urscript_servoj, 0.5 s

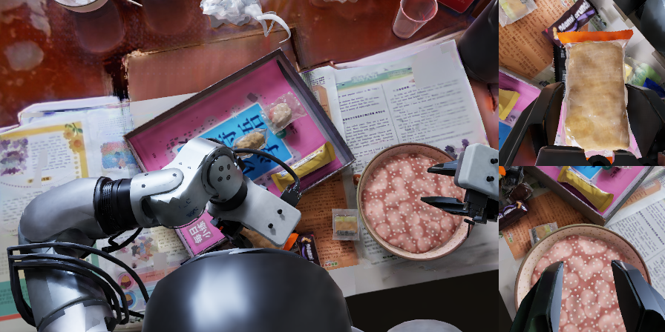R joints -35 -119 68 -8 67 -29 54, 192 -242 152, 25 62 -75, 92 -39 -1, 35. L joints -73 40 -63 -28 -16 51 -76, 150 -10 92, -41 -34 -85, -78 62 13, 46. Camera 111 7 713, 21 -1 -98, -6 -100 0
servoj([-0.6121, -2.0763, 1.1799, -0.1326, 1.1718, -0.5084, 0.9454]) # right
rq_move(147) # right
servoj([-1.2744, 0.7011, -1.0908, -0.4800, -0.2825, 0.8878, -1.3302]) # left
rq_move(111) # left

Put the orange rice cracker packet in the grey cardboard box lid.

rq_move(145) # right
servoj([-1.2388, 0.6112, -1.1116, 0.5206, -0.2987, -0.1046, -1.5157]) # left
rq_move(130) # left
